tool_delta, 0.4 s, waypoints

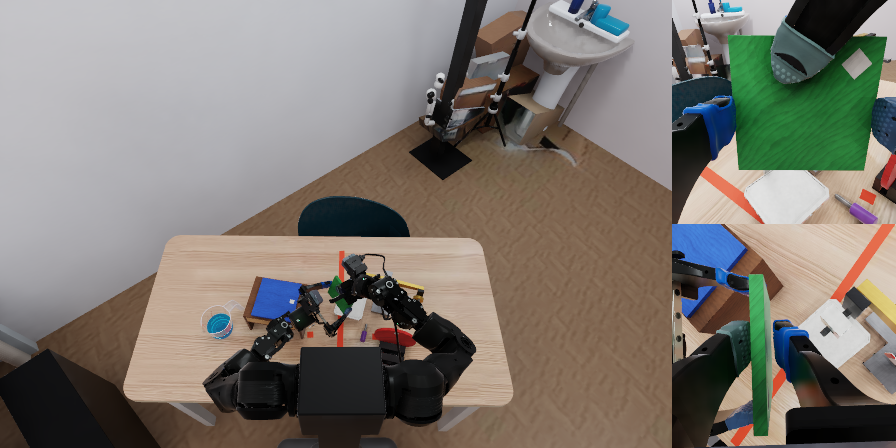R 7 1040 504, -52 76 39, 79 25 57, 16. L -6 1069 488, 82 1 57, 57 7 -82, 89. Camera 1279, -1 82 57, 100 1 0

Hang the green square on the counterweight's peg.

R500500500500499500484 L500500500500500500490
